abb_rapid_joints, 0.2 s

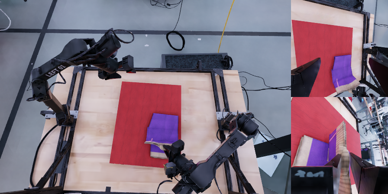R joints 46 115 94 -71 59 28, -164 -91 195, 62 60 -51, 63 1 78, 12. L joints 22 97 118 -77 4 -72, 128 88 353, 14 -56 -82, -1 -83 56, 79. Camera -274 -15 1020, 40 2 -92, 3 -100 -1
T_ROB_R: MoveAbsJ [45.8,114.6,93.8,-71.3,59.1,28.4], vmax, fine, tool0;
T_ROB_R: g_MoveTo 12.1;
T_ROB_L: MoveAbsJ [22.0,96.8,117.7,-76.8,3.7,-71.8], vmax, fine, tool0;
T_ROB_L: g_MoveTo 79.2;

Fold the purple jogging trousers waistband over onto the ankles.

T_ROB_R: MoveAbsJ [46.5,116.2,93.8,-70.9,59.4,29.6], vmax, fine, tool0;
T_ROB_R: g_MoveTo 0.0;
T_ROB_L: g_MoveTo 79.8;
